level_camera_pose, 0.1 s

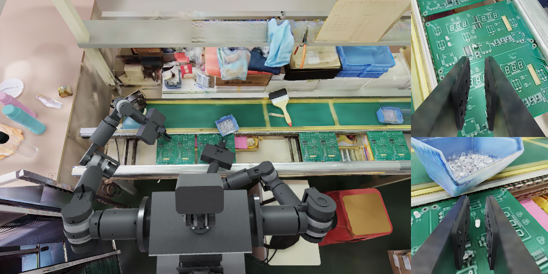R 119 1172 446, 31 41 86, 94 0 -34, 12. L -171 1126 439, 59 78 -23, -33 -3 -94, 11. Camera 1302, 2 93 37, 100 -2 0
R530793362531541586594500466012 L457782360559578477467497406011

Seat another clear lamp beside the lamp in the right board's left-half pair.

R530795362531541586594500466012 L457782360559578477467497406010
